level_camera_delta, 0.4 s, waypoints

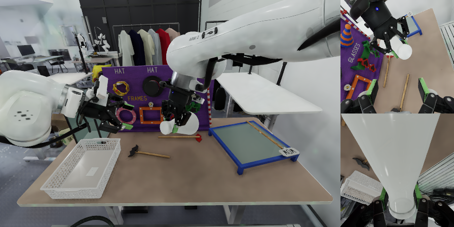R -13 342 505, -28 95 -14, 66 8 -75, 47. L -150 274 477, 80 51 31, 8 43 -90, 76. Camera 558, -2 48 88, 100 4 0

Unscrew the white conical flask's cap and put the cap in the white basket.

R506493502490518506460 L536503504500500499499
